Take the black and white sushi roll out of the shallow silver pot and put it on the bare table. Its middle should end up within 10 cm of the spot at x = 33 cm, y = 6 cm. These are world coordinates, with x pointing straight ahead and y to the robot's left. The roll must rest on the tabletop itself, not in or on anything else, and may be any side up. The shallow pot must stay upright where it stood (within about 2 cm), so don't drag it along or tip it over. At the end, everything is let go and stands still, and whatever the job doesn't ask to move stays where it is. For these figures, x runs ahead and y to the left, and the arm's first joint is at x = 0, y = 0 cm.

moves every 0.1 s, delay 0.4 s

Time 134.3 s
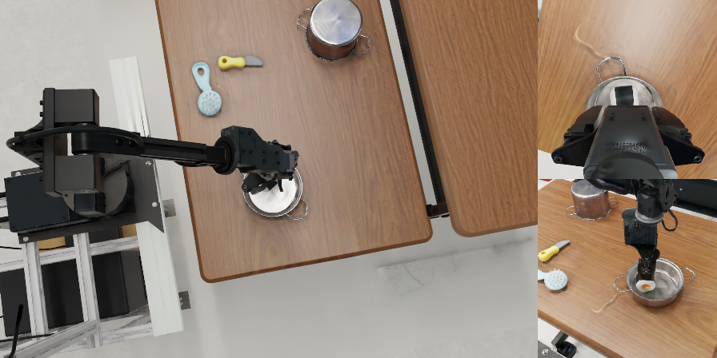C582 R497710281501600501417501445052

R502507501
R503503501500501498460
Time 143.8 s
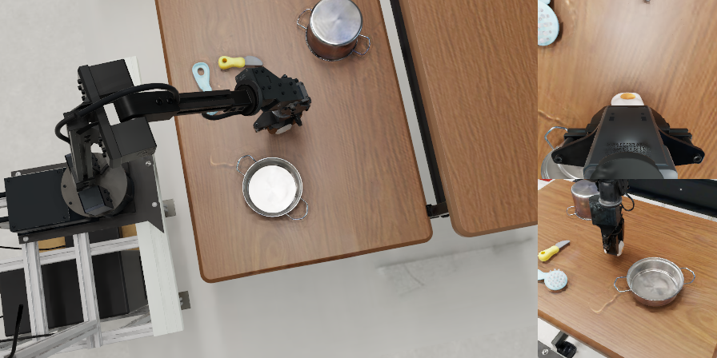C582 R501715306500600500411500455027

R500518506
R502510502
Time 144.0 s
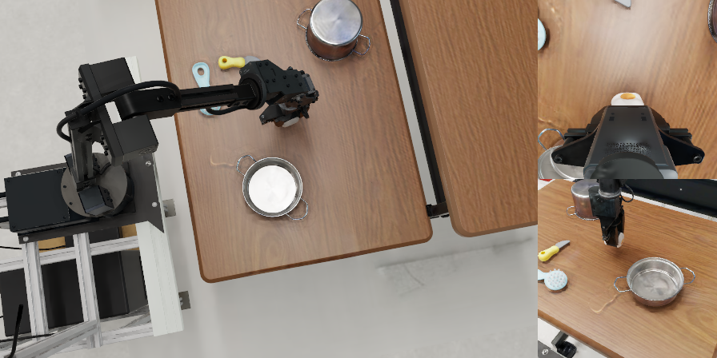C582 R504713310503600501409503458027

R502505502
R501503502
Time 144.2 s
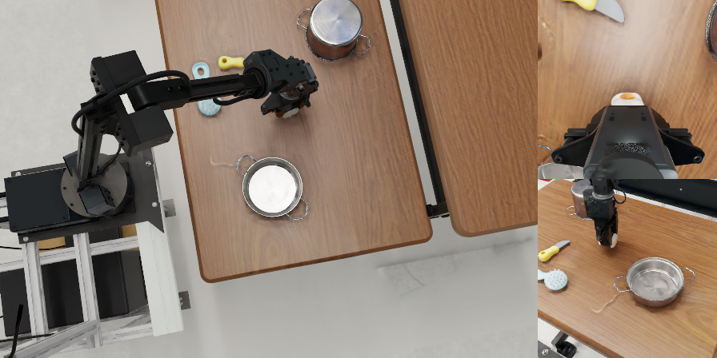C582 R504717314500600500410501457027

R502503502
R501503502
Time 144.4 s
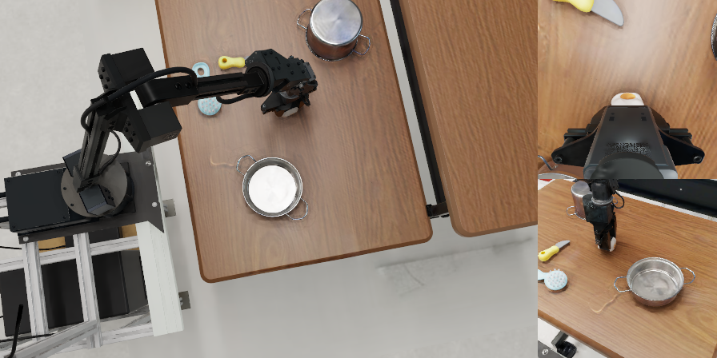C582 R504719315500600500410500456027

R501504501
R502503502
